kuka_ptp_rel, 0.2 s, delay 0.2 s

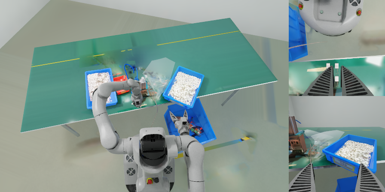R joints -129 2 8 -163 4 -16 6, 332 -256 172, 92 1 -38, 2 -100 2, 119. L joints -58 22 137 -90 -2 -23 -48, 477 86 38, 0 -1 -100, -10 99 -1, 19. Camera -187 48 1417, 48 -2 -87, -5 -100 -1

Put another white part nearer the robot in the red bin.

L: PTP_REL {A1 -0.04, A2 0.01, A3 -0.03, A4 0.07, A5 -0.03, A6 -0.03, A7 -0.04}
L: GRIP(20.4)
